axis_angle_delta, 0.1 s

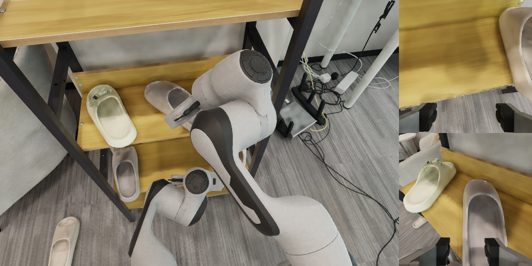R 450 -42 790, 43 40 -81, 63 -77 -5, 39. L 402 -59 389, 41 -7 -91, -20 -98 -2, 65. Camera -1 7 1328, 55 -10 -83, -17 -98 0

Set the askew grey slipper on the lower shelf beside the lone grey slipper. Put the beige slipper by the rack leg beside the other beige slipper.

right gripper: 4.0
left position: 2.3 -6.0 1.6; rotation: -0.64 -0.77 0.01 4.7; gripper: 6.5
